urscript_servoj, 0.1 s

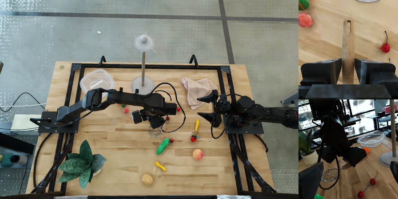R joints -5 1 1 -2 2 14, 28 -217 200, 13 99 -5, 96 -13 -24, 80. L joints 7 136 116 -76 -9 69, 34 23 64, 17 10 -98, 36 -93 -4, 23. Camera -313 52 1052, 40 -3 -91, 0 -100 3
servoj([-0.0912, 0.0213, 0.0114, -0.0334, 0.0324, 0.2494]) # right
rq_move(0) # right
servoj([0.1291, 2.3719, 2.0244, -1.3291, -0.1611, 1.2035]) # left
rq_move(183) # left

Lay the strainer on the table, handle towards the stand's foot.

servoj([0.1332, 2.3733, 2.0029, -1.2945, -0.1675, 1.2668]) # left
rq_move(255) # left
